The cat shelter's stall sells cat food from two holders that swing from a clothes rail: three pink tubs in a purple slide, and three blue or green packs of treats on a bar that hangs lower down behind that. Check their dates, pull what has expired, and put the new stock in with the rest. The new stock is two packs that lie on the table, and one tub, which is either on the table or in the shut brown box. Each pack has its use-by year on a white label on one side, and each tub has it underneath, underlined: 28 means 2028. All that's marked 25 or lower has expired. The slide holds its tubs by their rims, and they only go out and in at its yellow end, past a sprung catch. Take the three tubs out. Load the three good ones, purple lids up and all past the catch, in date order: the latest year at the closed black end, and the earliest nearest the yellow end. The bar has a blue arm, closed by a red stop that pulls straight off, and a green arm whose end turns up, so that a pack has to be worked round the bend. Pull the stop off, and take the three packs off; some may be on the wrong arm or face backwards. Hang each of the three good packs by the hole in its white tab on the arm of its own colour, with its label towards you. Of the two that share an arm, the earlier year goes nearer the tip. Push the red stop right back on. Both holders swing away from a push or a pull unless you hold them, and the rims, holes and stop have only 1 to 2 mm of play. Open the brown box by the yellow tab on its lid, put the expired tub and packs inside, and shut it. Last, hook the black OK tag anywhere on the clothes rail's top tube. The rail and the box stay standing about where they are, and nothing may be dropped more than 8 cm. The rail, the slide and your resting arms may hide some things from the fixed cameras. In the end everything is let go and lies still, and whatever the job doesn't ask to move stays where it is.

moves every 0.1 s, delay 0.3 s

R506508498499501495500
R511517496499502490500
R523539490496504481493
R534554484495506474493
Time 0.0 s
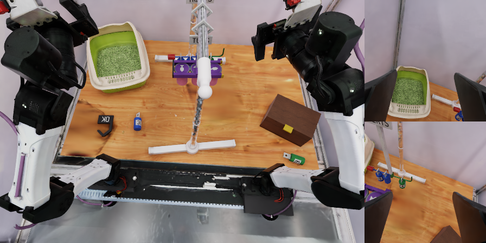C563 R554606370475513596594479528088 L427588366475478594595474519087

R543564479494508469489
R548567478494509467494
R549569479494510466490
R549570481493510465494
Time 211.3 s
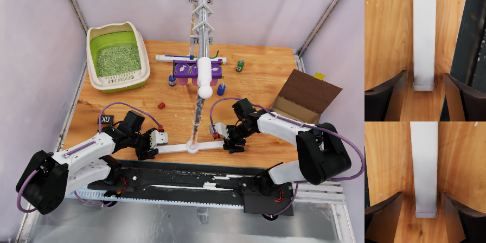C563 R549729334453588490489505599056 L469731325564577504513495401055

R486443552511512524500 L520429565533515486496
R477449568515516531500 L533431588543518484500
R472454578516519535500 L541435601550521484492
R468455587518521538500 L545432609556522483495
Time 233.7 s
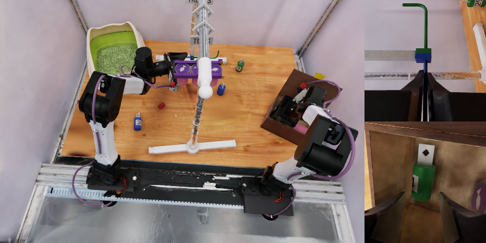C563 R603721369493583556589530467048 L502680417595505532495600499005

R499496496498500500500
R497493492496500501500
R496480490495500502500
R496466491495500502500
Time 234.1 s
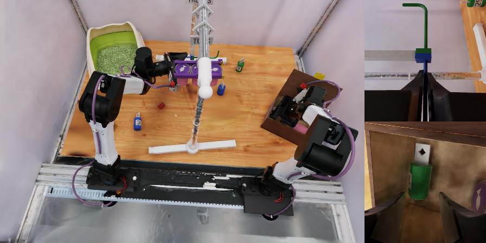C563 R603721369493583556589530467048 L502680417595505532495600499005

R500447501500502499500
R502437508504503497500
R499446520508504494500
R495459530512505492500
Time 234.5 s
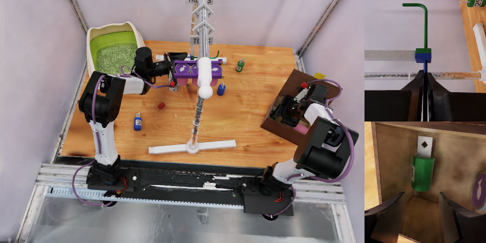C563 R602714368492584554589530466048 L502680417595505532495600499005

R486478536513504491500
R484487540515504491500
R487491541516504490500
R488499538515504491500
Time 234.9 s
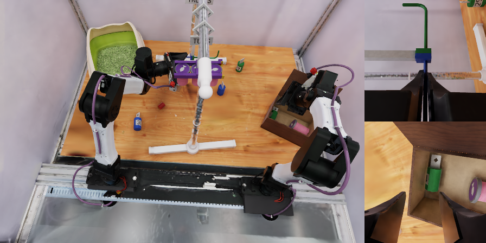C563 R601701375499579562590528467048 L502680417595505532495600499005

R489504535514505491500
R490507536514505491500
R489506541516506490500
R487504547519507489500
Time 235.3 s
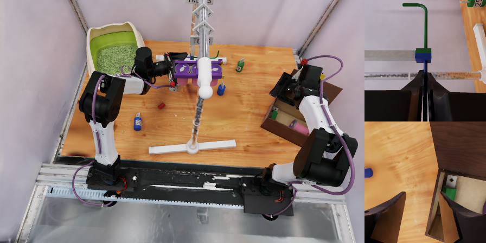C563 R595699386505569572592524471048 L502680417595505532495600499005

R484501554523508488500
R482498559527508486500
R476499567531509484505
R470500574535510482505
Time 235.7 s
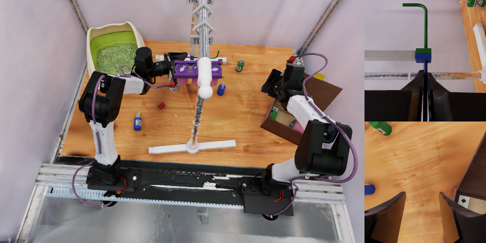C563 R589703397512559580594519472048 L502680417595505532495600499005

R463507576534509481500
R461507577533508480500
R466499569528505484500
R472496557523503488500
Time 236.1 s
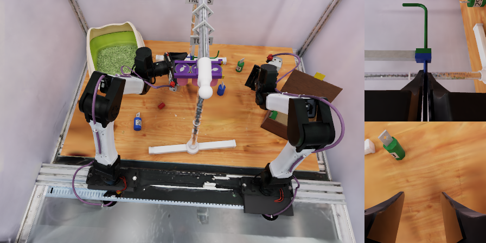C563 R577715415522540589596509473052 L502680417595505532495600499005

R486487534516503493500
R496483519511503496500
R500483508508503497500
R500484505506502498500
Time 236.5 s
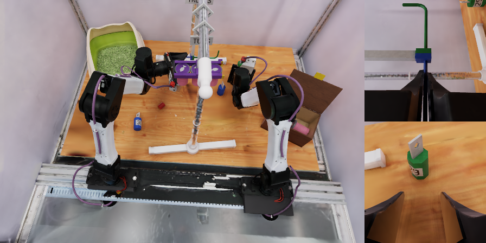C563 R567724433525522594597501474052 L502680417595505532495600499005

R499486505505502498500
R498489505504501498500
R498490504504501499500
R497494503
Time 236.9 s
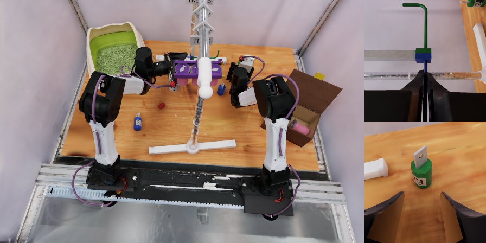C563 R568722434527518594596500472052 L502680417595505532495600499005

R498499500
R499502500
R500503500
R500504500
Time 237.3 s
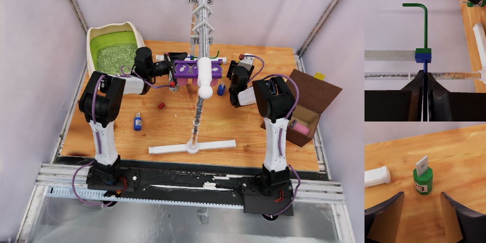C563 R567719436528514595596500471052 L502680417595505532495600499005

R500504499
R500504499
R500502499
hold
hold
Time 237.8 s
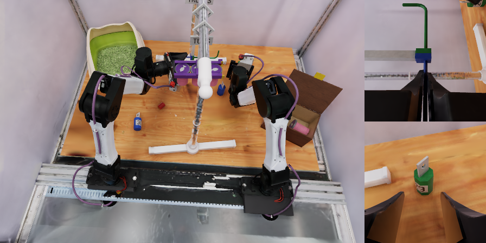C563 R567719436528514595596500471052 L502680417595505532495600499005

hold
R500505503500498500500
R500509507500497500500
R502518515500496500500
R506524522500495500500
R508521525500496500500
R513517524
R512506521
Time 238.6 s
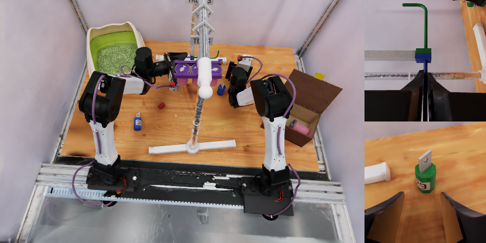C563 R566724438526515595596500474052 L502680417595505532495600499005

R508500517502499500500
R505499510
R504501505
R504502502
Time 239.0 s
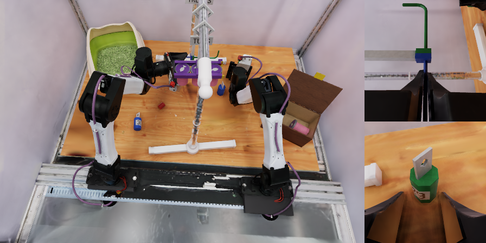C563 R569729444526514596597501474052 L502680417595505532495600499005

R505501502
R505501502
R504501502
R503501501
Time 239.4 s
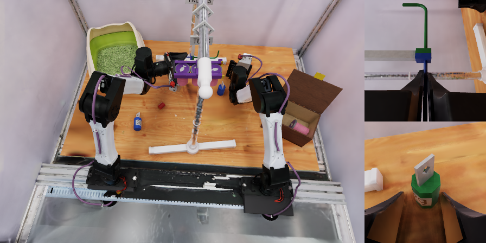C563 R568729445525514596597501475052 L502680417595505532495600499005

R501502501
R499502500
R499502500
hold
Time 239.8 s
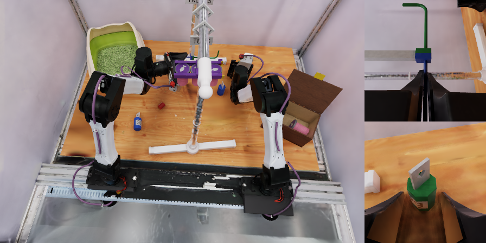C563 R570728446525514596597500475052 L502680417595505532495600499005

hold
hold
hold
R500500500500500500464
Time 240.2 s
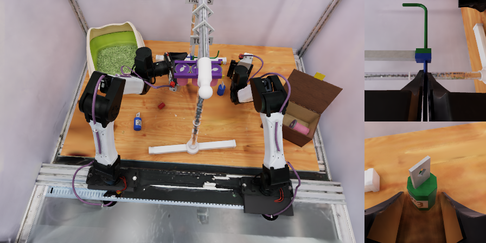C563 R570729446525514596597500475052 L502680417595505532495600499005

R500500500500500500464
R500500500500500500474
R500500500500500500486
R500499500500500500486
R500499500500500500486
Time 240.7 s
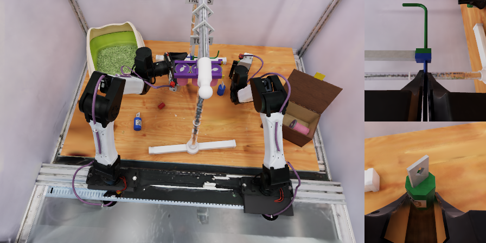C563 R570729446525515596597500475031 L502680417595505532495600499005

R500498498497500499490
R500498496495499497490
R498485494488496491490
R496472491482492485490
R493451485476487477490
R490430482475482473490
R489413474476478471490
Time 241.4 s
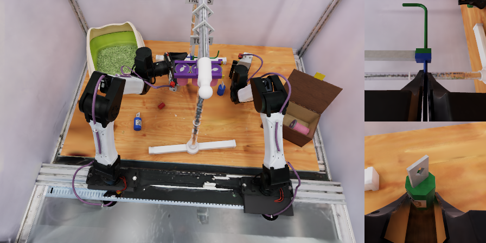C563 R570729445523521595597493478031 L502680417595505532495600499005

R491406467477476471490
R492412453478474470490
R493421442477473470490
R486439440477471469490
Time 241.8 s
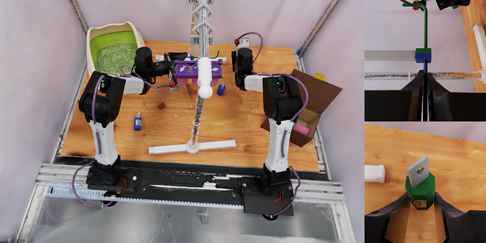C563 R569705441515535592594467498031 L502680417595505532495600499005

R479451444477469469490
R468469452478467468490
R461485458477465468490
R459492460478464469490
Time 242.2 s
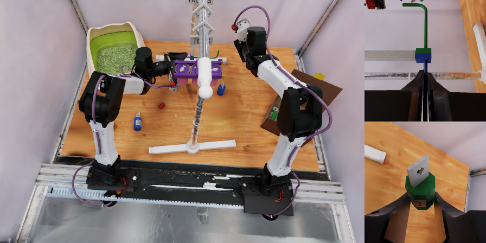C563 R567679429504548588579445526031 L502680417595505532495600499005

R459492462480464471490
R466493472486472478490
R471496480490479485490
R483502486493487491490
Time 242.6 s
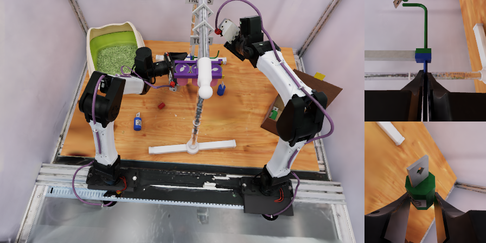C563 R554670420492562578548434558031 L502680417595505532495600499005

R491504490495493495490
R496504492497496497490
R496503494498498498490
R496502496
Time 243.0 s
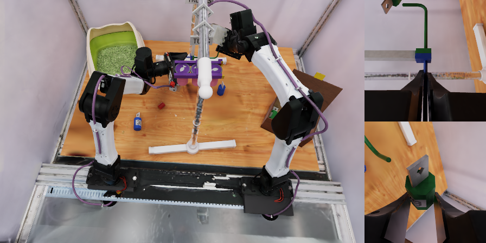C563 R548668417487569571529434569031 L502680417595505532495600499005

R496501496
R496501497
R497500498
hold
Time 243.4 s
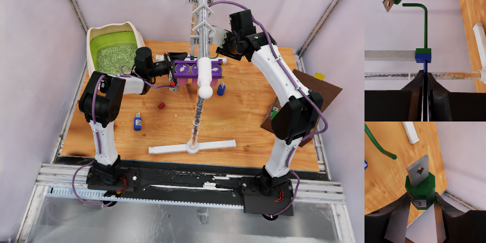C563 R548668416487570570527435570031 L502680417595505532495600499005

hold
hold
hold
R499500502501500501490
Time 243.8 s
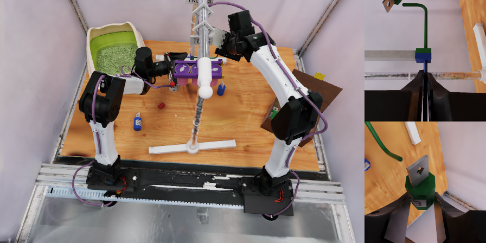C563 R547669415487571570527435571031 L502680417595505532495600499005

R498501503502499502490
R497507503
R495513503502498502490
R497518501500498501490
R498517498
R498508499
R498503500
R499498500
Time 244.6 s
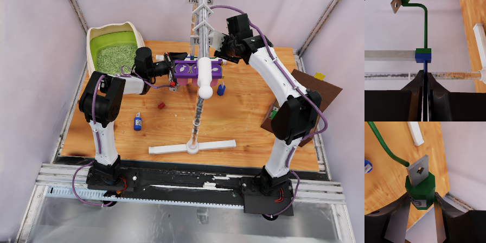C563 R547673416486572568526436572031 L502680417595505532495600499005

R499496500
R499497499
R499498499
R500497498
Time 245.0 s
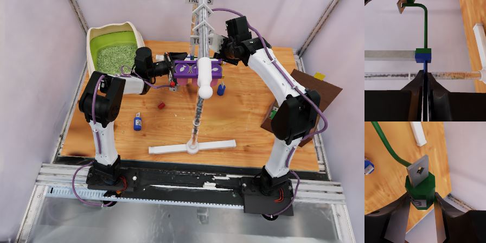C563 R546675416486572568526436572031 L502680417595505532495600499005

R500496498
R500495499
R500495500
R500497500
